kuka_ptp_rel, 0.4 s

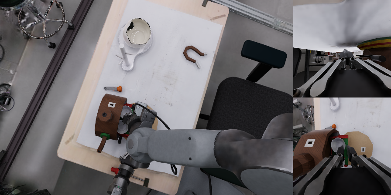R joints 80 68 -135 117 -132 25 23, 472 -240 159, 32 -14 -94, -88 -42 -24, 13. L joints -22 -68 105 -103 103 15 14, 383 -159 36, 24 -85 -47, 96 28 0, 0. Camera 399 -233 1037, 8 -11 -99, -78 -62 1

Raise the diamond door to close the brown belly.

R: PTP_REL {A1 1.85, A2 -4.97, A3 -1.52, A4 -2.64, A5 4.91, A6 -1.28, A7 3.03}
R: GRIP(41.5)
